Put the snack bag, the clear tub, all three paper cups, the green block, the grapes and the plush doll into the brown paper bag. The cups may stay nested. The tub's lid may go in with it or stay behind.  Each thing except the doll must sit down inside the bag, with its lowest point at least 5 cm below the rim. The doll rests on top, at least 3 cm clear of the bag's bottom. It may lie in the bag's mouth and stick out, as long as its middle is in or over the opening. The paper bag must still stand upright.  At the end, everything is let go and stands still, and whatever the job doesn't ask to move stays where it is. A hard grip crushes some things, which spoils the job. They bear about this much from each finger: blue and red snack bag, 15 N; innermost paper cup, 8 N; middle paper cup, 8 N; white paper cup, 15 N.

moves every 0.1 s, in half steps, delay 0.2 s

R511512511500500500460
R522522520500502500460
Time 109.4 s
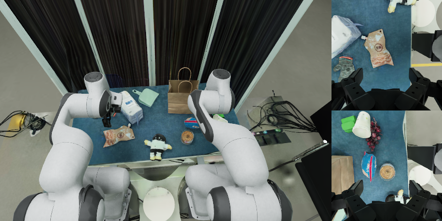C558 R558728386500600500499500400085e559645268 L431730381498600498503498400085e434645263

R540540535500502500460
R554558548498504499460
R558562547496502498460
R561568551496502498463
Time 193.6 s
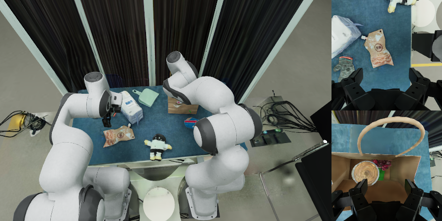C558 R537735445526594522596473501070e553639323 L431730381498600498503498400085e434645263

R507388494474522537515
R519414473480534528512
R527434455487542523500
R536462437493550512500
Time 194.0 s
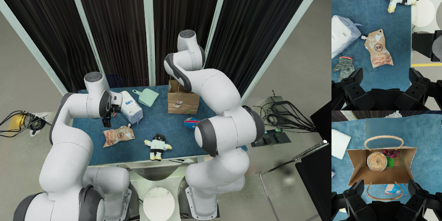C558 R535718441507600506600493496083e554639321 L431730381498600498503498400085e434645263

R542480424498556506500
R546500417500560500500
R548514414501562498500
R550530419503564497500
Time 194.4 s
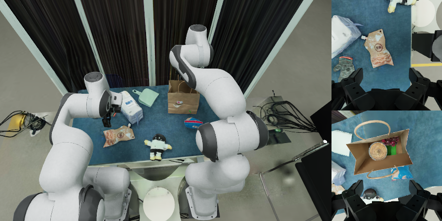C558 R537712433499600499597500475085e554638315 L431730381498600498503498400085e434645263

R549540427503566497500
R549556442506566496500
R547566452508564497500
R547578463508564497500
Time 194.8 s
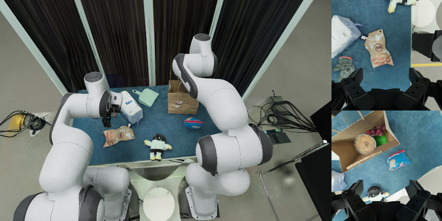C558 R541716420499600496586499449085e553637304 L431730381498600498503498400085e434645263

R544584471508564497500
R535560482508548497500
R533562488508548497500
R530566490508550497500
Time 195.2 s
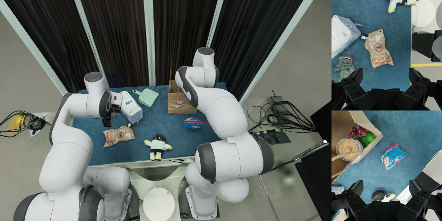C558 R546727413499600496568498427085e552637298 L431730381498600498503498400085e434645263

R525550497509540495500
R526560495507544494500
R525566497507550494500
R521550502506540496500
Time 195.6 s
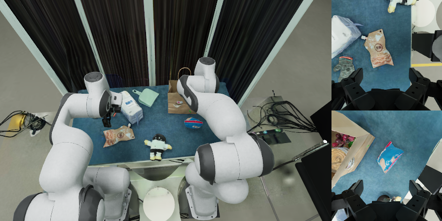C558 R548737410499600497553498415085e552637297 L431730381498600498503498400085e434645263

R520562504506544496500
R520572508506548496500
R516558513505540498500
R516564513505540498500
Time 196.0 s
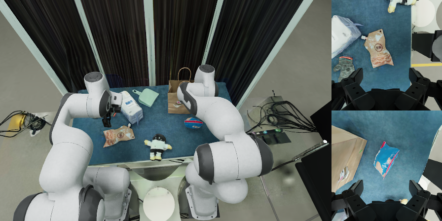C558 R550746407500600497535498406085e551637298 L431730381498600498503498400085e434645263

R513562516505540498500
R512560518505540498500
R510544517505530498500
R510538519505526498500
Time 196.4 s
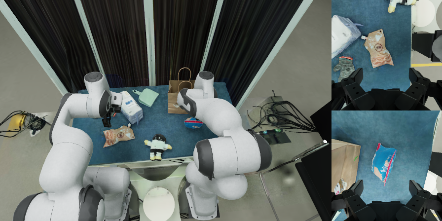C558 R551755406500600498518498402085e551637301 L431730381498600498503498400085e434645263

R511534522505524498500
R511532522505524498500
R511530522503522497500
R511528522503518497500
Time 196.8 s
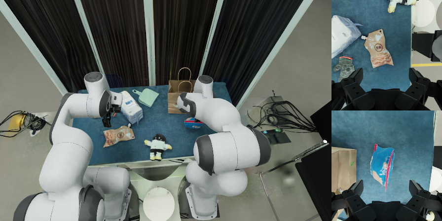C558 R551761405499600498506498400085e552637305 L431730381498600498503498400085e434645263

R510522523503514497500
R510520523505514498500
R511520522506514496500
R511522522506516496500
